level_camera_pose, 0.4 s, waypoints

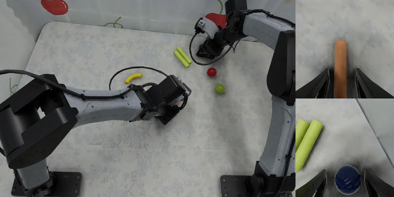R 210 676 509, -42 87 26, 54 1 84, 60. L 68 680 265, 37 87 31, 63 1 -77, 43. Camera 696, -1 92 40, 100 1 0
R552669377458587526554501584060 L517670316537587531563501423043

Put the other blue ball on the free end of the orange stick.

R552669377458587526555501584060 L517670317537587532564501423042
